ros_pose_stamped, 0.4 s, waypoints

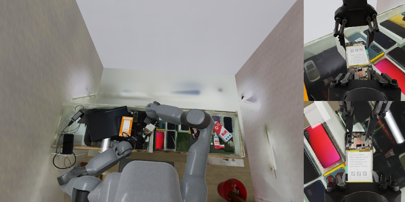R 477 -32 36, 0 -1 -100, 46 89 -1, 67. L 400 8 37, 60 -44 -66, -59 -81 0, 33. Camera 74 -36 1360, 42 1 -91, 6 -100 1
right_pose: {position: {x: 0.4768, y: -0.0322, z: 0.0358}, orientation: {x: 0.236, y: 0.972, z: -0.003, w: 0.002}}
right_gripper: {position: 0.0675}
left_pose: {position: {x: 0.4000, y: 0.0083, z: 0.0370}, orientation: {x: 0.867, y: -0.283, z: 0.390, w: 0.126}}
left_gripper: {position: 0.0326}

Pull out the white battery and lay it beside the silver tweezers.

right_pose: {position: {x: 0.4686, y: -0.0268, z: 0.0200}, orientation: {x: 0.239, y: 0.971, z: -0.001, w: -0.001}}
right_gripper: {position: 0.0671}
left_pose: {position: {x: 0.4120, y: 0.0036, z: 0.0318}, orientation: {x: 0.867, y: -0.285, z: 0.390, w: 0.126}}
left_gripper: {position: 0.0321}
